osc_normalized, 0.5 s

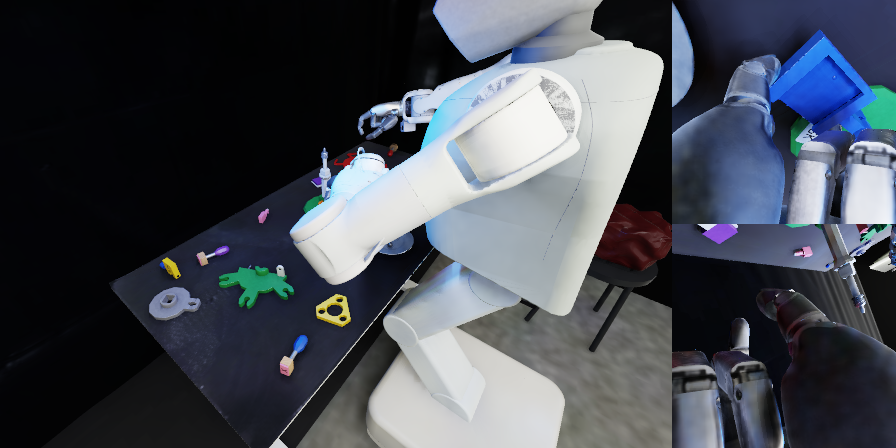R 536 -241 183, 27 58 -77, -96 12 -24, 19, tips -45 -80 199, -43 -106 199, -26 -75 100, -5 -78 93, 13 -85 83. L 405 61 45, 11 25 -96, 96 -26 4, 62, tips -50 62 199, -52 136 200, -25 77 99, -4 79 94, 15 84 84. Camera -80 660 622, 51 -60 -62, -77 -64 0

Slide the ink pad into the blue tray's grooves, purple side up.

[0.000, 0.000, 0.000, 0.000, 0.000, 0.000, 0.55, 0.000, 0.000, 0.000, 0.000, 0.000, 0.000, 0.000, 0.000, 0.000, 0.000, 0.000, 0.000, 0.000, 0.000, 0.000, -0.001, -0.017, 0.003, 0.000, -0.005, 0.084, -0.10, 0.000, 0.000, 0.000, 0.000, 0.000, 0.000, 0.000, 0.000, 0.000, 0.000, 0.000, 0.000, 0.000, 0.000, 0.000]
